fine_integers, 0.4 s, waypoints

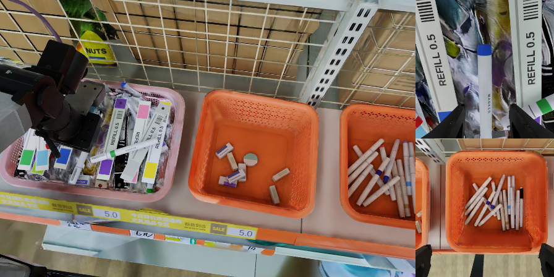R 272 -353 298, 46 1 -89, 1 -100 -1, 90. L 290 265 128, 12 0 -99, -14 -99 -2, 36. Camera 53 -14 803, 37 5 -93, 13 -99 0
27213,-35254,29794,-30435,-158,-7397,8960,28988,26524,12806,-31216,2185,-1857,3603

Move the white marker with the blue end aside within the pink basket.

27213,-35254,29794,-30435,-158,-7398,8960,28431,26668,10855,-31303,2087,-506,3579
